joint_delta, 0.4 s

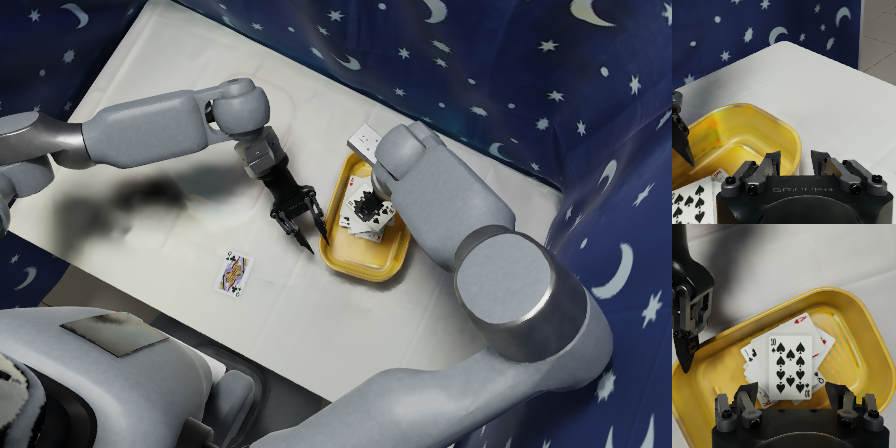R joints 48 66 -120 95 82 -32 -24, 457 -172 98, 1 9 -100, 96 -28 -2, 69. L joints 28 -64 31 -80 -9 -5 73, 336 -113 75, -40 -72 -57, -80 58 -16, 32. Camera 192 -219 1152, 18 9 -98, 45 -89 0

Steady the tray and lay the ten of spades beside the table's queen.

R514537451488533546494499 L496486538509499498465494
